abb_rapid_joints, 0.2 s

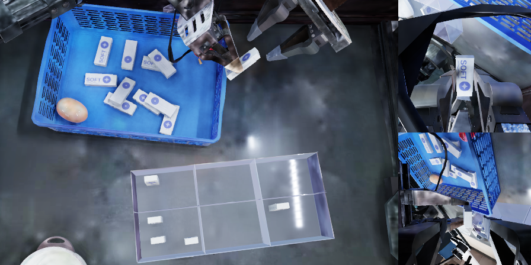R joints -62 10 11 53 71 27, 279 -125 189, -28 70 -66, -40 -71 -58, 41. L joints 42 42 -31 -55 69 40, 258 -86 164, -42 -69 -59, 81 1 -59, 19. Camera 1 0 729, 24 -4 -97, -1 -100 4
T_ROB_R: MoveAbsJ [-61.7,10.0,11.4,52.7,70.7,26.9], vmax, fine, tool0;
T_ROB_R: g_MoveTo 41.3;
T_ROB_L: MoveAbsJ [41.8,41.7,-31.4,-55.2,68.9,40.4], vmax, fine, tool0;
T_ROB_L: g_MoveTo 19.2;

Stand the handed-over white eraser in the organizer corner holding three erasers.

T_ROB_R: MoveAbsJ [-60.6,10.6,11.7,53.7,70.0,26.6], vmax, fine, tool0;
T_ROB_R: g_MoveTo 30.1;
T_ROB_L: MoveAbsJ [41.8,40.8,-31.2,-56.1,68.0,40.9], vmax, fine, tool0;
T_ROB_L: g_MoveTo 0.0;
